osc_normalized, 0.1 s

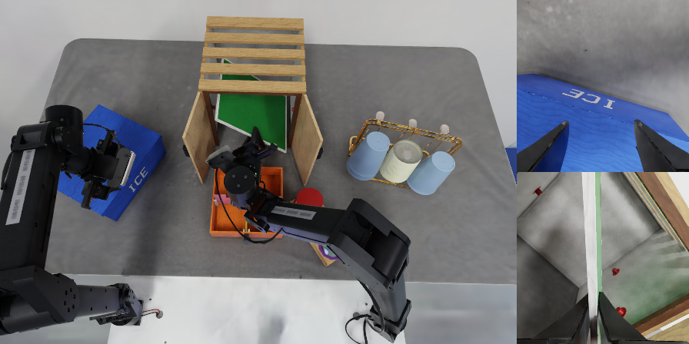R 407 13 169, 99 -11 -8, -1 -65 76, 5. L 288 326 154, 16 -17 -97, -96 21 -20, 51. Camera 1 1 855, 40 0 -92, 2 -100 1

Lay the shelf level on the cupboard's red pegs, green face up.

[0.026, -0.003, 0.000, 0.000, 0.000, 0.000, 1.00, -0.009, -0.034, -0.003, -0.020, -0.002, 0.014, -0.10]
